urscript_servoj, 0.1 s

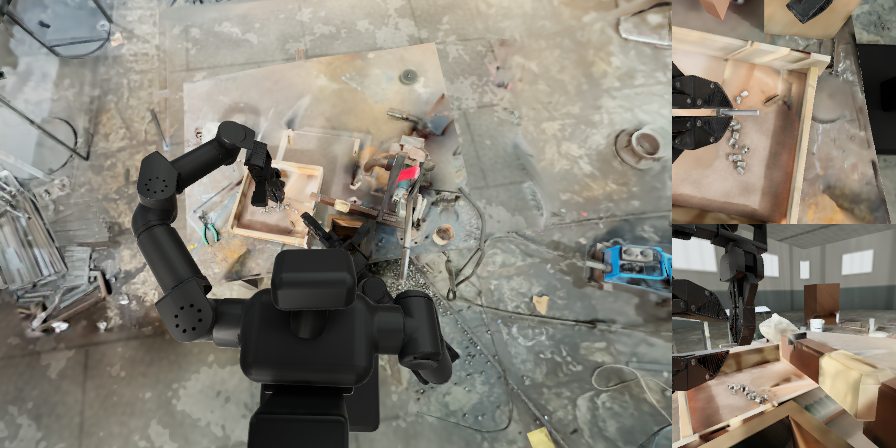R joints 18 -24 34 -127 -96 3 -18, 351 65 185, 68 69 -25, -18 -17 -97, 32. L joints -95 38 -114 -75 -11 -52 -56, 432 176 151, -14 -12 -98, -6 99 -12, 9. Camera 1 -44 1254, 30 1 -95, 6 -100 1
servoj([0.3211, -0.4102, 0.5848, -2.2171, -1.6758, 0.0590, -0.3207]) # right
rq_move(178) # right
servoj([-1.6639, 0.6631, -1.9883, -1.3010, -0.1904, -0.9039, -0.9732]) # left
rq_move(233) # left

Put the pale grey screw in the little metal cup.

servoj([0.2786, -0.3640, 0.6109, -2.1779, -1.6538, 0.0595, -0.3468]) # right
rq_move(176) # right
servoj([-1.6687, 0.6974, -2.0063, -1.3634, -0.0659, -0.7352, -1.0564]) # left
rq_move(255) # left
